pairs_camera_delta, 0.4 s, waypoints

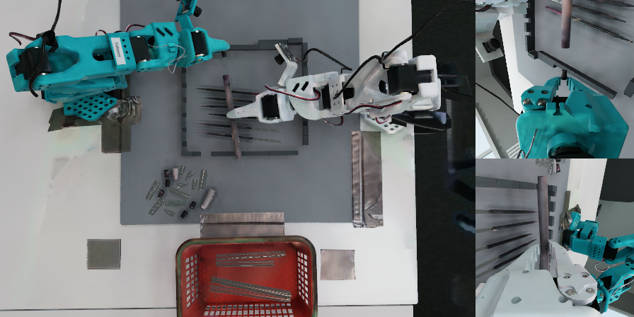R -6 -71 804, -90 10 43, -42 8 -90, 9. L -18 -176 809, 72 -18 67, -66 10 74, 7. Camera 865, -2 -1 -100

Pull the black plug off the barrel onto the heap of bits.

R: position x=+10 y=+59 z=-30 rotation rx=+3.4 ry=+4.7 rz=-13.7 grip=-9 | L: position x=-38 y=+7 z=+0 rotation rx=-1.5 ry=-6.7 rz=-2.2 grip=-7
